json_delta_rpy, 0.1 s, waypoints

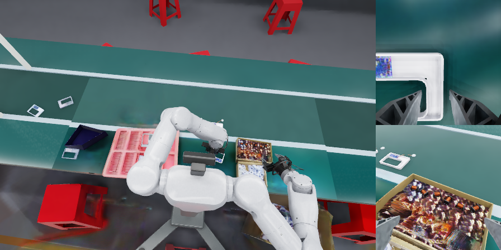R 254 -410 179, 75 28 -59, 36 -93 1, 82. L 309 -101 15, 0 1 -100, 26 97 1, 27. Camera -152 30 1266, 46 3 -89, 10 -99 2

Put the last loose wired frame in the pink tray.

{"left": {"position": {"x": 0.1, "y": -0.9, "z": -0.9}, "rotation": {"roll": -0.3, "pitch": 0.0, "yaw": 0.5}, "grip": 0.00}}
